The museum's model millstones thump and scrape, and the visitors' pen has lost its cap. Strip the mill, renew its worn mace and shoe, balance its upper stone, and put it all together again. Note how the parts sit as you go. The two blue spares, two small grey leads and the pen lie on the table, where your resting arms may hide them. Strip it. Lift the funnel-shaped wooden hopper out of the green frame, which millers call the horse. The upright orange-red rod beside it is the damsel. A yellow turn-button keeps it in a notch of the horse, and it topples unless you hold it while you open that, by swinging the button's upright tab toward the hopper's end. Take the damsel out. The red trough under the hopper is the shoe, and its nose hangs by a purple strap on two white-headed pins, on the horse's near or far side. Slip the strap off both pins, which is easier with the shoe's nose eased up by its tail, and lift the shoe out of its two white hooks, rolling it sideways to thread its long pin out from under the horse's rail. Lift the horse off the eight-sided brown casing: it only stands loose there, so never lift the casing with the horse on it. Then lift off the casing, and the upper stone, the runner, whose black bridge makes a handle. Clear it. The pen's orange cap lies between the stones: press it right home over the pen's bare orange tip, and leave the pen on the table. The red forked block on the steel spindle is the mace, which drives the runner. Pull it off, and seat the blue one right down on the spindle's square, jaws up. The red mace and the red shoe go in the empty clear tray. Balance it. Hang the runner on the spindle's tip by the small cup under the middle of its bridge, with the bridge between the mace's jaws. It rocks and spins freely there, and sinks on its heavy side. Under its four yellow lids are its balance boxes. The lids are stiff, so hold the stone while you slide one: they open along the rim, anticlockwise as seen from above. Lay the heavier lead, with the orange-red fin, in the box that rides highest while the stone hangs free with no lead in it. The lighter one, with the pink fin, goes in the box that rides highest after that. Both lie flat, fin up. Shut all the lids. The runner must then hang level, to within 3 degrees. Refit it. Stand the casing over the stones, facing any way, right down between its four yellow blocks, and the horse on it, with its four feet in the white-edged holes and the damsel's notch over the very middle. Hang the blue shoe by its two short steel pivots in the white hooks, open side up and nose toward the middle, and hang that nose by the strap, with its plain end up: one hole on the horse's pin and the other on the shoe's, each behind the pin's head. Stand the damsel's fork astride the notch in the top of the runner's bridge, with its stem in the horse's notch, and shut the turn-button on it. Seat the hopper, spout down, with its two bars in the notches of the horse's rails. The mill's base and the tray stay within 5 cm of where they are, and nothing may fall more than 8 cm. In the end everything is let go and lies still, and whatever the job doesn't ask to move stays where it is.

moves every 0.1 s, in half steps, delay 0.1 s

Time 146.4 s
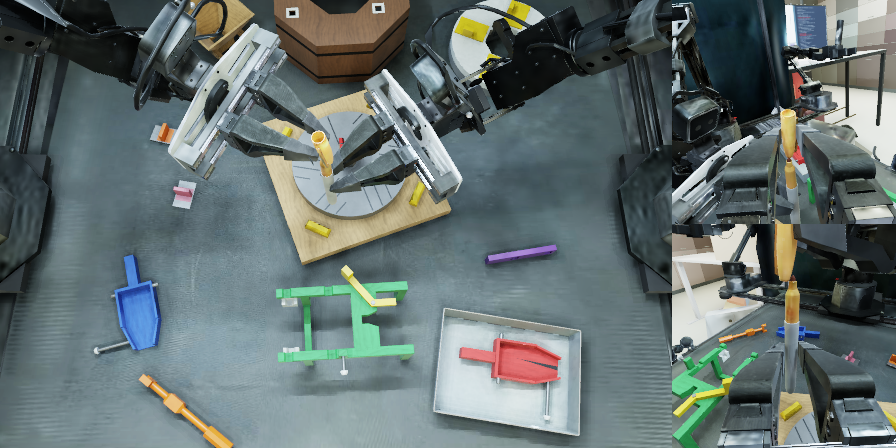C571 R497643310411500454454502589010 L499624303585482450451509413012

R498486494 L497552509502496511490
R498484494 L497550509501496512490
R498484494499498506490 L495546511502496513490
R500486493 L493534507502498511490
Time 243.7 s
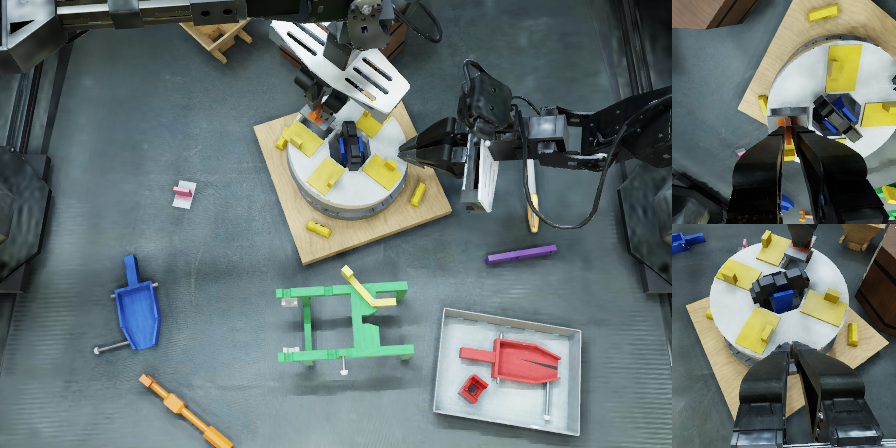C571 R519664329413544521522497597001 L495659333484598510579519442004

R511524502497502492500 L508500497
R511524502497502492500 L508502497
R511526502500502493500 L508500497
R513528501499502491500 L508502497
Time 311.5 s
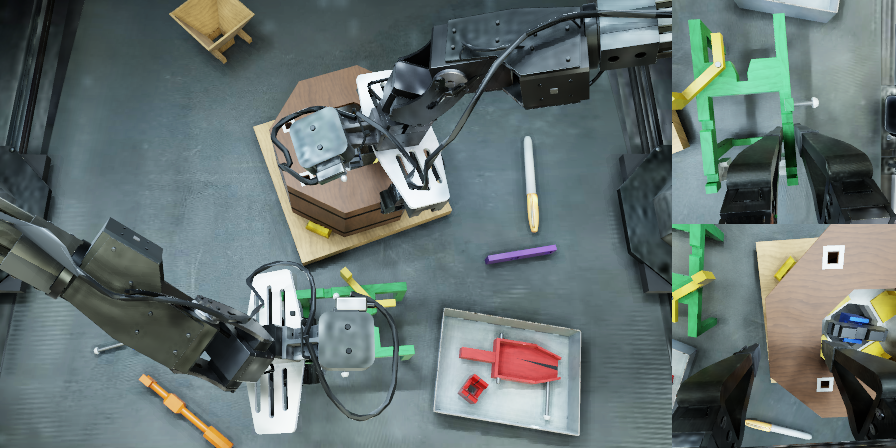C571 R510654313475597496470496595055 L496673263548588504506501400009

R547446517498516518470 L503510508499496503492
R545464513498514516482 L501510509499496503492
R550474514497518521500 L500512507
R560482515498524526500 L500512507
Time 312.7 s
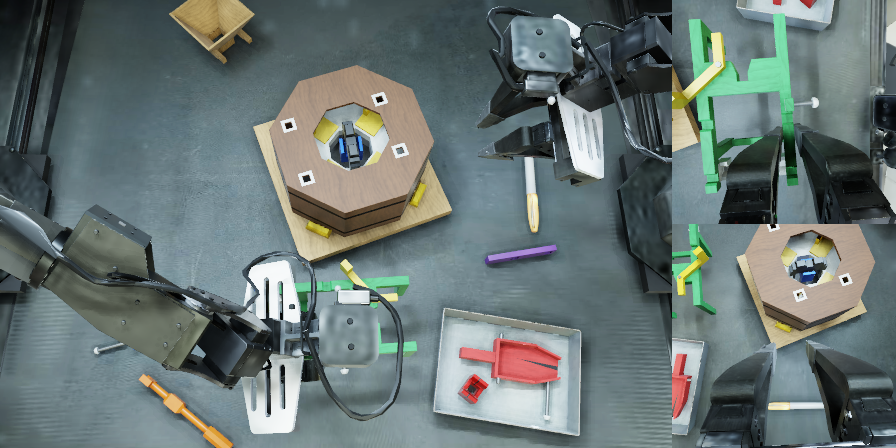C571 R537636319435576508505493600026 L495664263547588505506502400009

R549494516498520518500 L504416528499494498492
R550494514499518520500 L504414531
R548494514498518518500 L503418534499494498492
R531502511499512510500 L503428548499492498492
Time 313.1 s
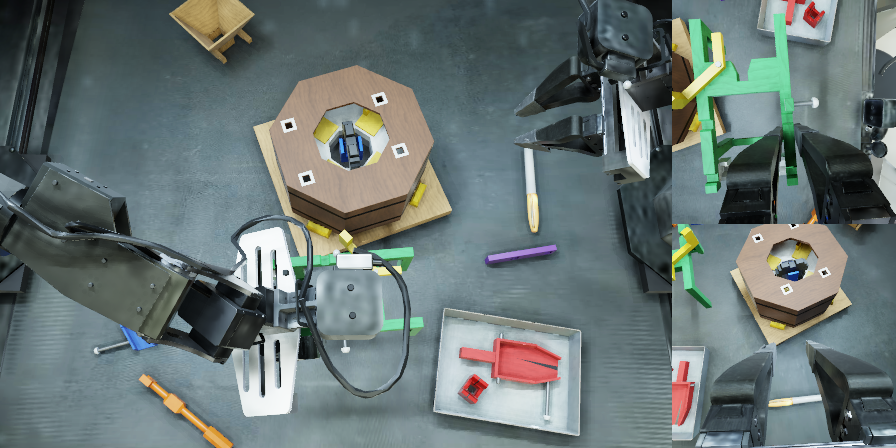C571 R546632321426566515516496599026 L496650267547588506508502400009

R513510508500506500500 L501438562497490499491
R502514503 L502446568497488499492
R501516504 L500464579500488500492
R499516503 L498482583500488500492
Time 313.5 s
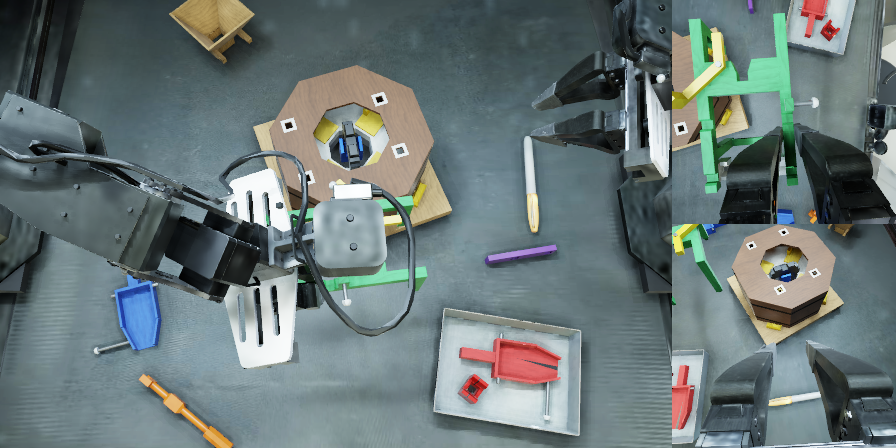C571 R548631322424562518520497598026 L496640277547588507513501401009

R499516503 L496494584500486500492
R499516503 L495502590499486503492
R499516503 L495506590499486503492
R499516503 L494508585499486503492
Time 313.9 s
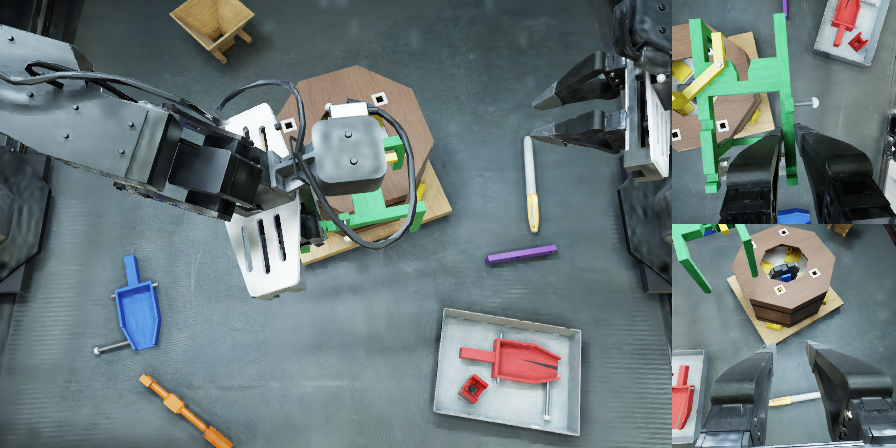C571 R548631322424562518520497598026 L496637290546588511520501402009

R499516503 L494508585500488500492
R499516503 L494508578500488500492
R499516503 L496508570500490500492
R499516503 L496508558498490501492
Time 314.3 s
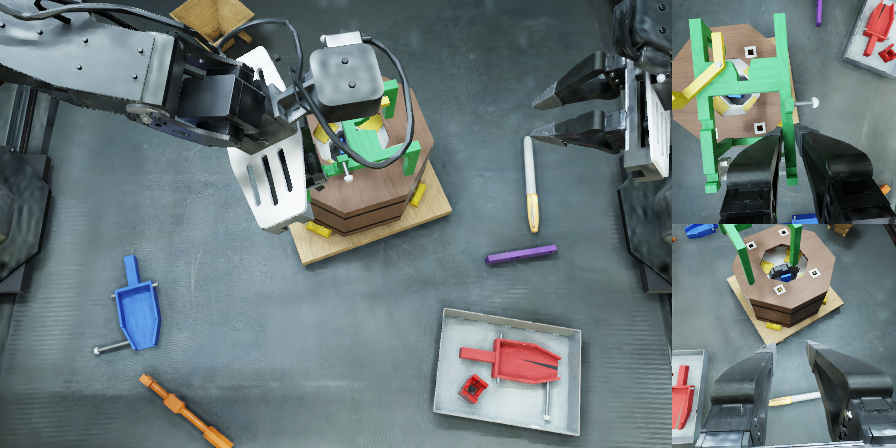C571 R548631322424562518520497598026 L496637304546588514527502404009

R499516503 L495508539499494503492
R499516503 L496520522
R499514503 L496526515
R498514501 L497532514499498503491
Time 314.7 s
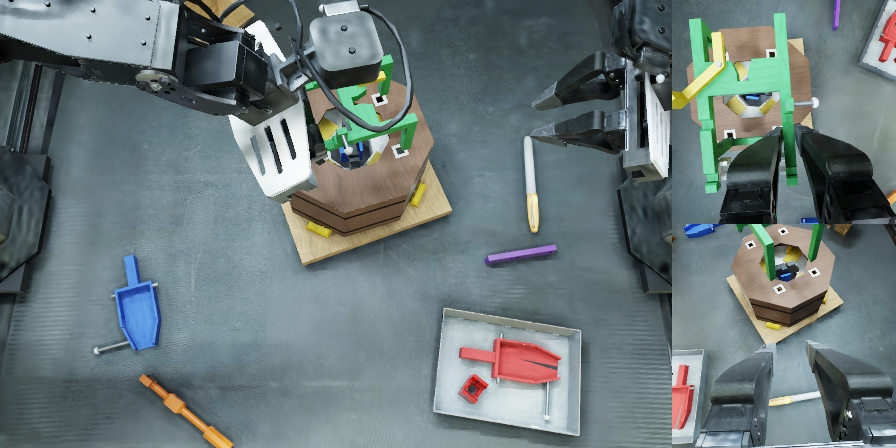C571 R549631322424563518520497598026 L496638310545588516530502405009

R498512501 L497532514
R498512501 L497530514499496503492
R498514501 L497534514
R499512503 L497534514
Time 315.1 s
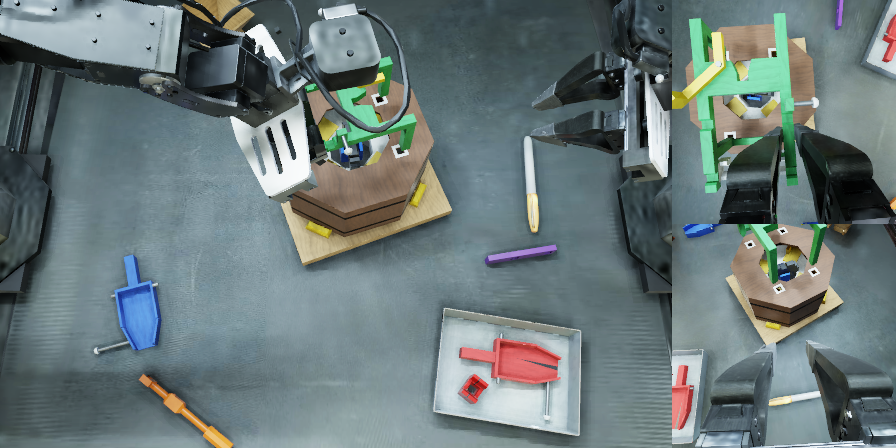C571 R549631322424563518520497598026 L496640311546587516530501405009

R498514501 L496536515
R499514503 L496530512
R498514501 L497524509
R499514503 L496522508
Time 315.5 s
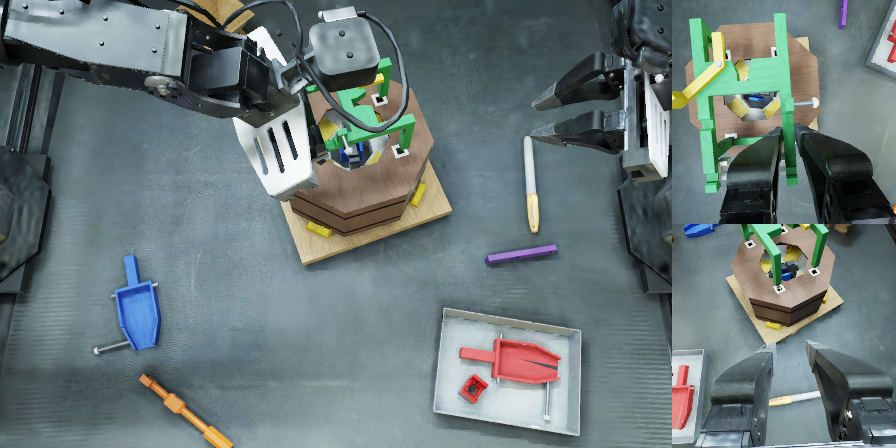C571 R549631322424563518520497598026 L496642312546587516530501405009

R498510501 L497522507
R499510503 L496522508
R498510501 L497520507
R498512501 L497520507
R499512503 L497520507
R499512503 L496520508
R498510501 L497520507
R498510501 L496520508
R498512501 L497518507
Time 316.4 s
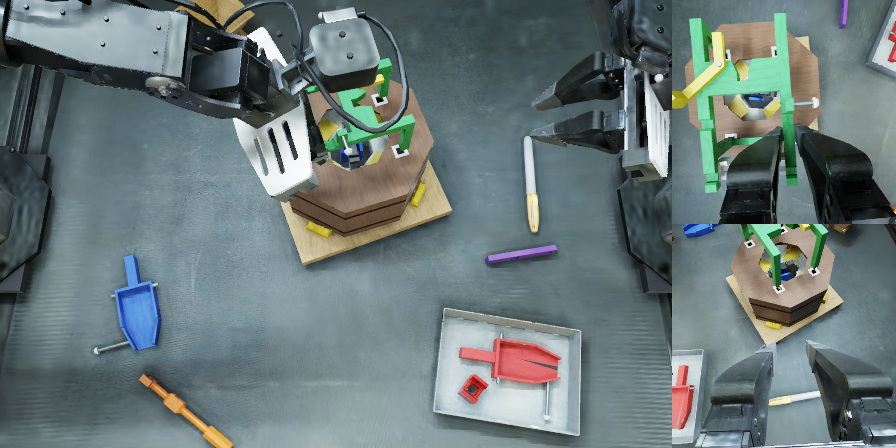C571 R549631322424563518521497598026 L496642312546587516530501405009

R498512501 L497520507
R498510501 L497518507
R498512501 L497520507
R497514499 L497520507
R497512499 L497520507
R500512500 L497518507
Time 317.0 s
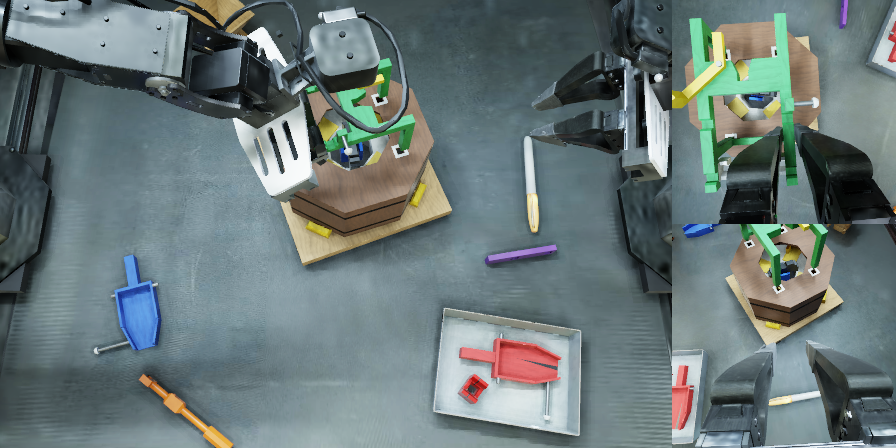C571 R549631322424563518521497598026 L496642312546587516530501405009

R500512500 L497518507
R499512498 L497520507
R498512501 L497520507
R498512501 L497520507
R498510501 L497518507
R498512501 L497520507
R498510501 L496520508
R495524489499496481500 L496522508501496504492
R493538476501492466500 L494528509501496504492
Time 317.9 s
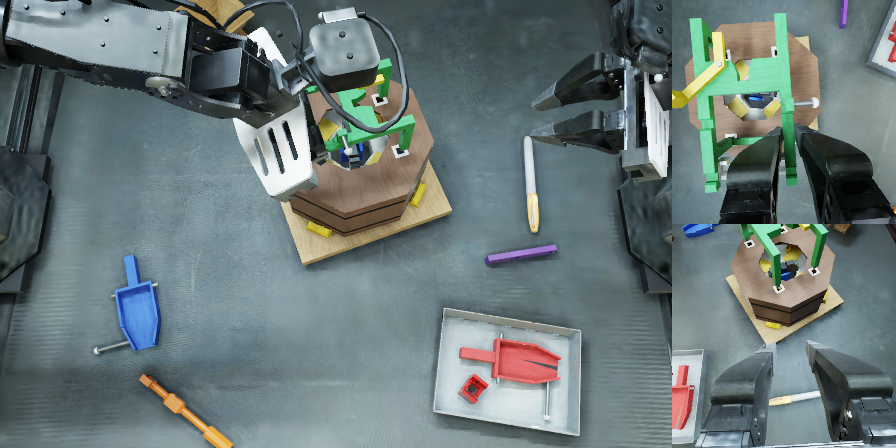C571 R549632322425564518521497598026 L496642312546587516531501405009

R491540465501486458500 L495528511501496504492
R492536462502484456500 L494530509
R492536467502486456500 L494534506
R492538467501488454500 L496540508499496506492
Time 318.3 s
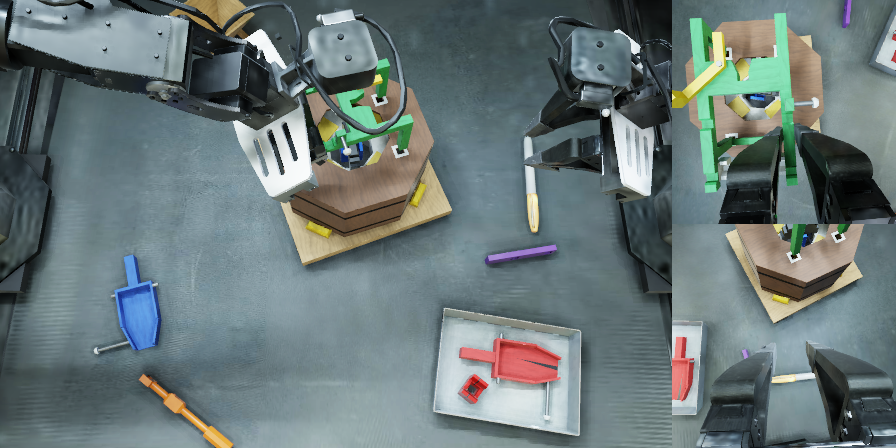C571 R548639317442580513513493599026 L496644312546587517531502405009

R494544466501488454500 L494538506499496506492
R496548464502488456500 L496534508
R496552464502486456500 L494528506
R497556463502486456500 L494524506
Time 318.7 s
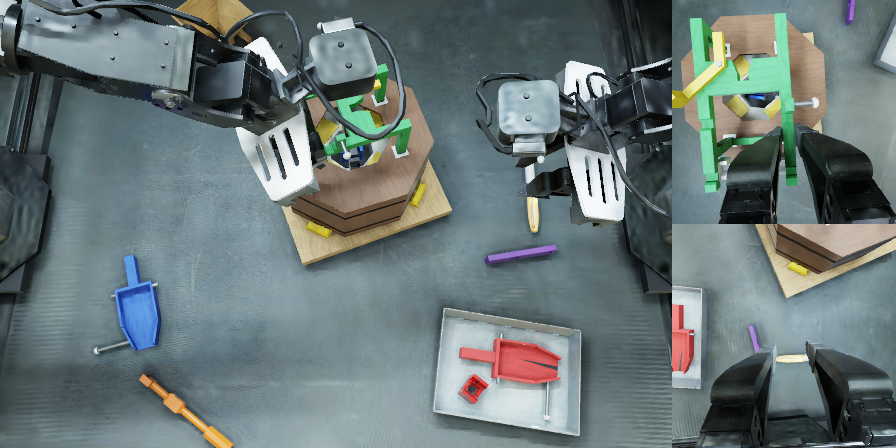C571 R548647311465593510503490599026 L496646313546587517532502405009

R496562464502486456500 L494524506
R497566463502486456500 L494524506
R497564466499486460500 L493526504
R497556471500488464500 L494524506
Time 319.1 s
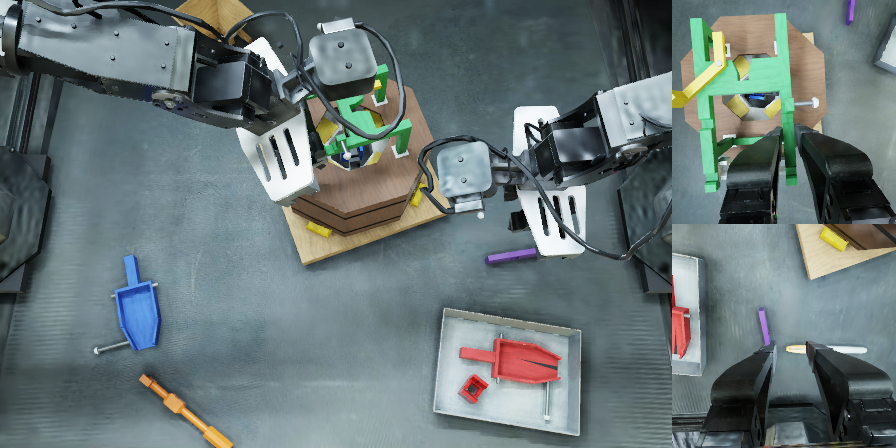C571 R548659306491599509493490599026 L496646313546587517532502405009

R498544475500490471500 L494524506
R498528482501492483500 L494522506
R497522485500494486500 L495522503
R497520485500494486500 L494524506
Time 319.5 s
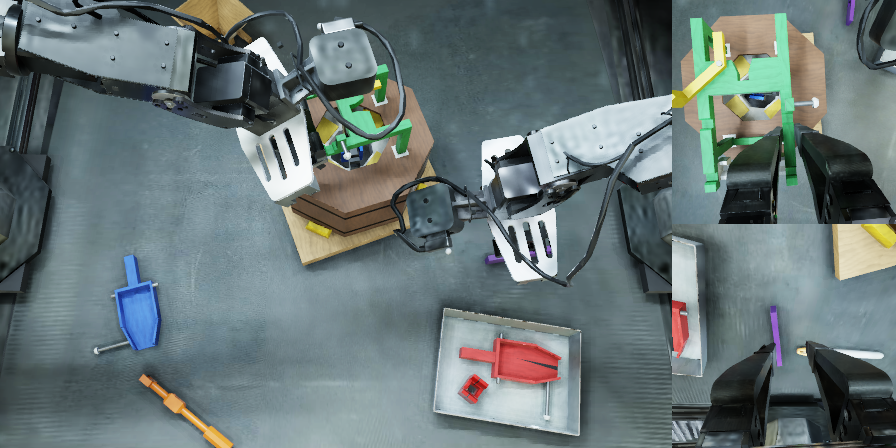C571 R548667303506599509487492599026 L496646313546587517532502405009

R496518486499494488500 L494522506
R497516488501494490500 L494522506
R499514488501496490500 L494524506
R497512488501496490500 L494522506
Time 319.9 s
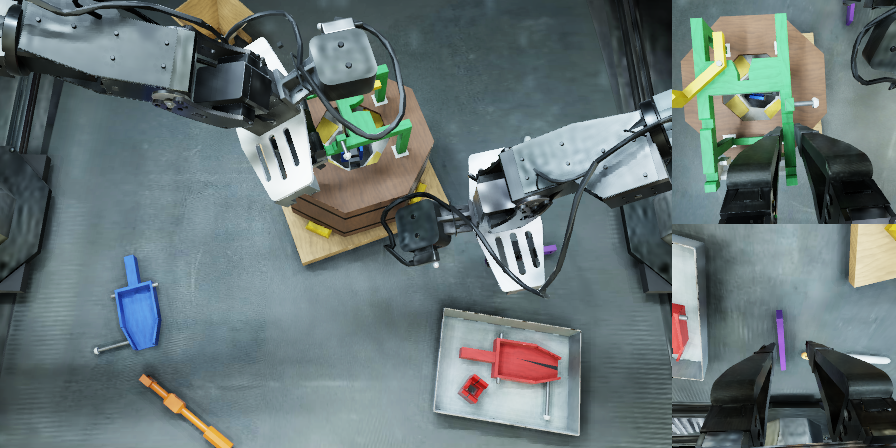C571 R548670301513599509485493599026 L496646313546587517532502405009

R497512488499496491500 L493522507
R498510489499494491500 L494524506
R499506491498496494500 L494524506
R498502494 L494524506
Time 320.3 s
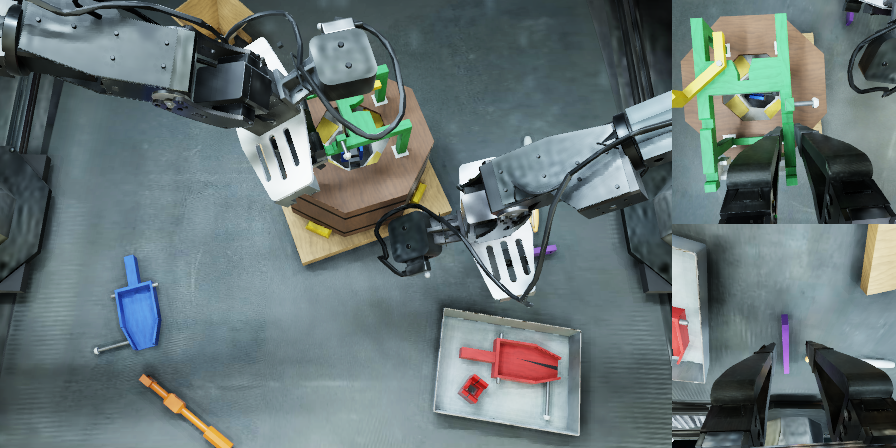C571 R547673300519598509484494598026 L496646313546587517532502405009

R497498495 L493522504
R498496497 L494522506
R498496497 L494522506
R498496497 L494522506
R496496498 L495524503
R498496497 L493522504
R498496497 L493522504
R498496497 L493524504
R498496497 L493524504499498506492
L494522506
R498498497 L494522506
R499498496 L493522504
L492524506502498506492
L493522504
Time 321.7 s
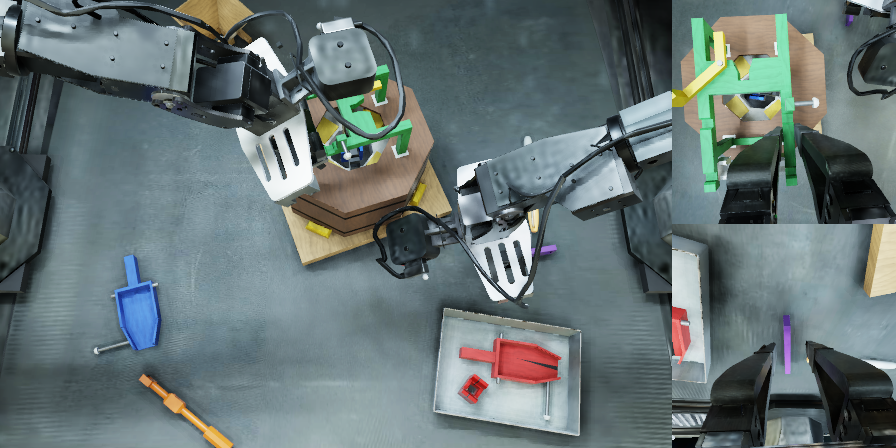C571 R547673299520598509483495598026 L496646313546587517532502405009

L493522504
R498498497 L494522506
L493522504
L494524506
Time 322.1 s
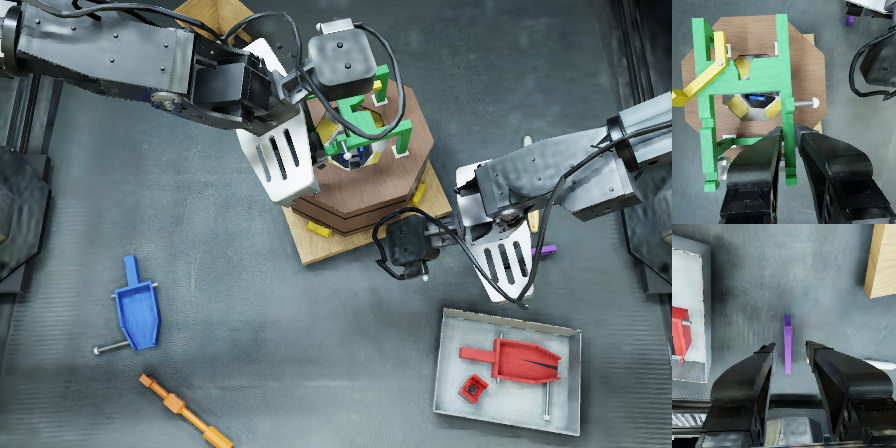C571 R547673299519598509483495598026 L496646313546587517533502405009

L493524504499500506492
L494522506499498506524
L493522504499498506524
L493520504499500506518
L495516503
L496514505
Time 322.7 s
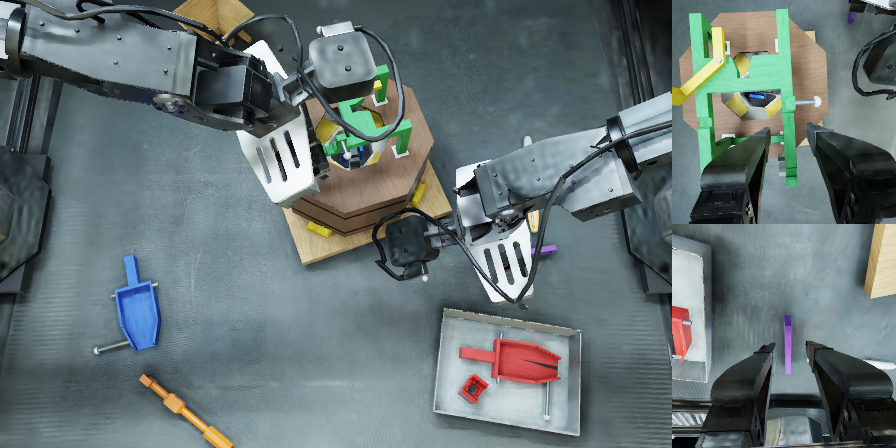C571 R547673299520598509483495598026 L496647313545587517533502405031

L496514505
L495512503
L488484496501502502500
L478452488500504500500
L458436484499516498500
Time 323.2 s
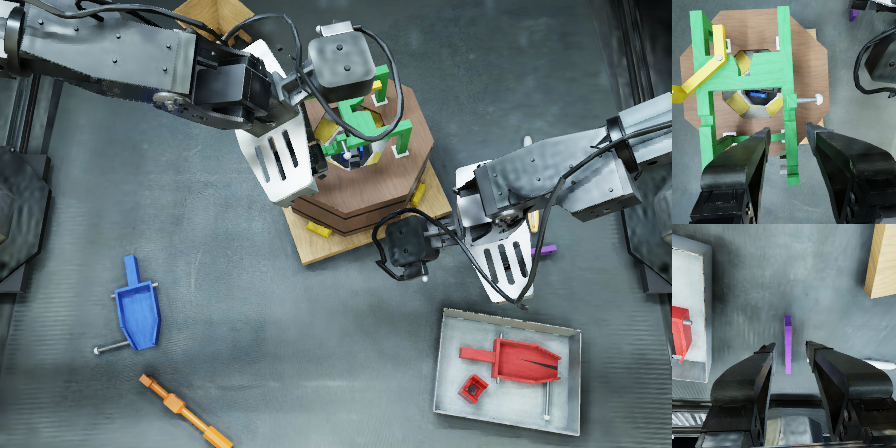C571 R547673299520598509483495598026 L494646313544588517532502405031

L447436482498528497500
L440458482496536498500
L441474484494538499500
L442502488494538499500
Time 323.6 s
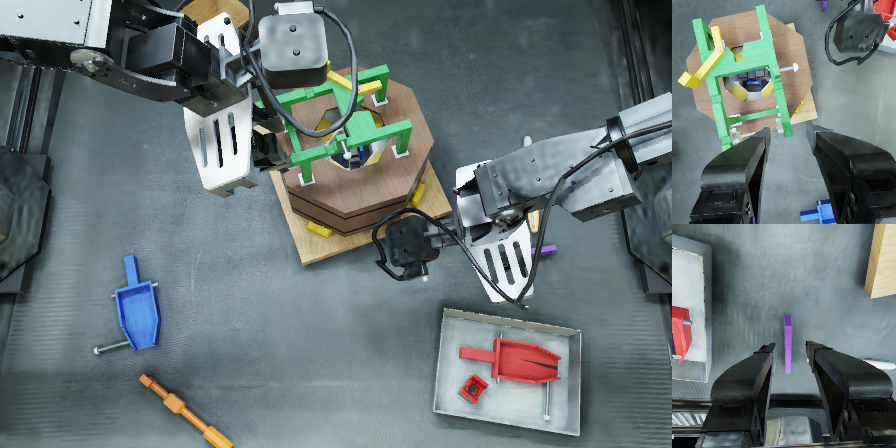C571 R547673299520598509483495598026 L485636309549587508514502401031

L443516487493538497500
L443534487493538497500
L444540484492538498500
L444552484492538498500
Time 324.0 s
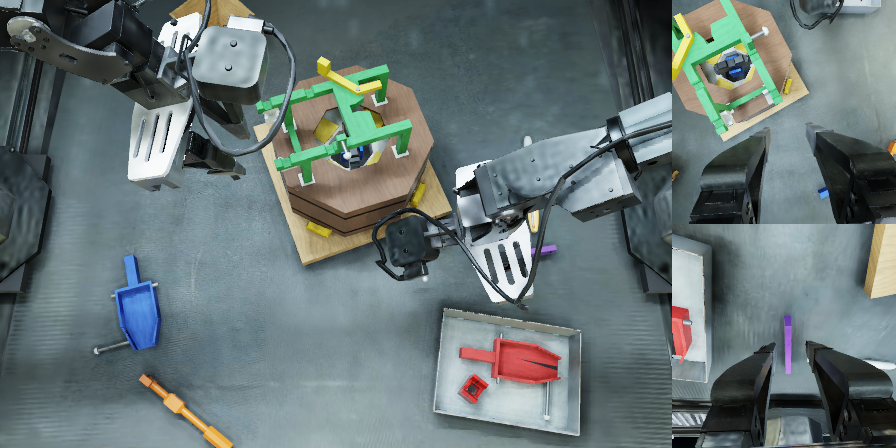C571 R547673299520598509483495598026 L475637307551586494487501401031

L445560482492538498500
L443564483492538498500
L443564483490538499500
L443564483490538499500
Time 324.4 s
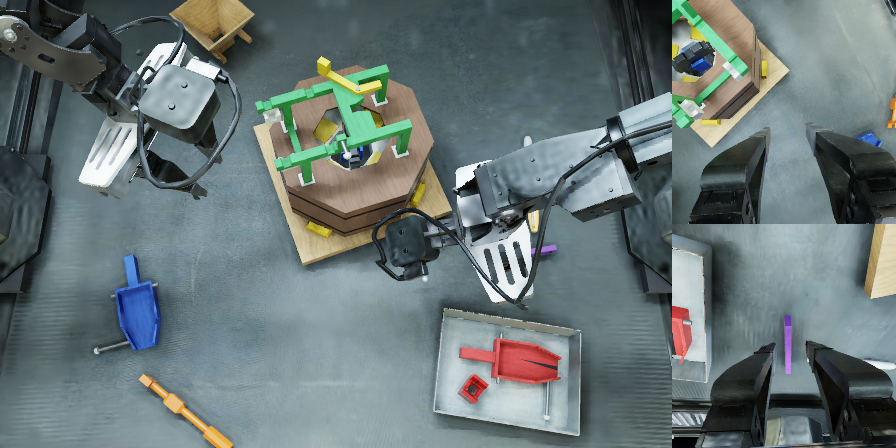C571 R547673299520598509483495598026 L464646305550584480461501408031

L441566479491538501500
L441566479489536502500
L438568479488538503500
L438566479489538502500
